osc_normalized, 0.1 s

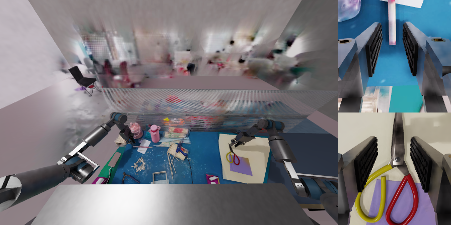R 495 -582 81, 15 -2 -99, -14 -99 0, 35. L 526 329 63, 0 -13 -99, -100 4 0, 22. Base. Camera 52 5 866, 75 -1 -66, -1 -100 0

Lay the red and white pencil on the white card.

[0.000, 0.000, 0.000, 0.000, 0.000, 0.000, 0.24, 0.001, 0.002, 0.015, 0.000, 0.000, 0.000, 0.49, 0.000, 0.000, 0.000]
